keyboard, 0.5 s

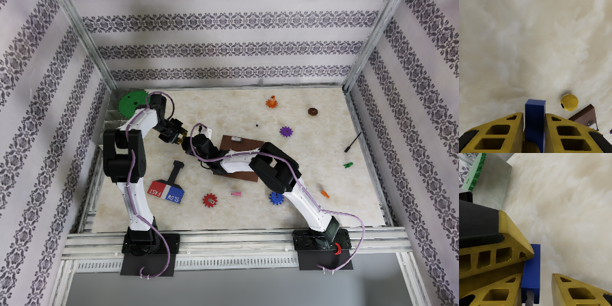R -183 902 576, -61 41 68, 67 73 16, 20. L -206 896 594, 41 89 19, 55 -41 73, 14. Camera 957, -1 87 50, 100 1 0

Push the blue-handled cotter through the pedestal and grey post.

R> d7 r3 s8 L> d3 f1 s2 k1 x14
